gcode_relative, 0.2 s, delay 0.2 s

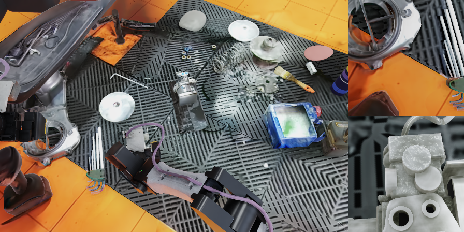R 357 124 30, 74 19 -65, 23 -97 -2, 93. L 275 361 306, 44 -1 -90, 3 -100 2, 94. Camera -2 -22 854, 51 3 -86, 6 -100 0

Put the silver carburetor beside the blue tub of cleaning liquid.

T1 G91 G1 X-7.7 Y-1.9 Z9.3 A-0.1 B-0.3 C-0.2 S94.4
